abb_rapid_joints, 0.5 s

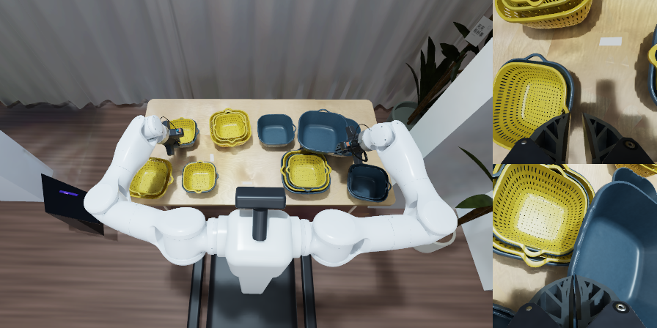R joints -23 -8 19 -94 15 -11 68, 427 -347 187, 25 40 -88, 92 20 35, 1. L joints 36 -23 -29 -83 -8 18 -61, 495 343 117, 32 -25 -91, -94 -21 -27, 12. Camera -193 31 1240, 46 0 -89, 1 -100 0
T_ROB_R: MoveAbsJ [-23.3,-7.5,19.3,-93.6,14.6,-10.6,67.9], vmax, fine, tool0;
T_ROB_R: g_MoveTo 1.3;
T_ROB_L: MoveAbsJ [36.3,-23.2,-29.4,-82.6,-8.2,17.6,-60.8], vmax, fine, tool0;
T_ROB_L: g_MoveTo 11.9;

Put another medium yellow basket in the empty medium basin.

T_ROB_R: MoveAbsJ [-24.3,-4.7,18.7,-109.6,14.5,-0.7,63.5], vmax, fine, tool0;
T_ROB_R: g_MoveTo 0.0;
T_ROB_L: MoveAbsJ [39.7,-13.1,-29.0,-89.1,-8.5,9.2,-59.8], vmax, fine, tool0;
T_ROB_L: g_MoveTo 11.4;
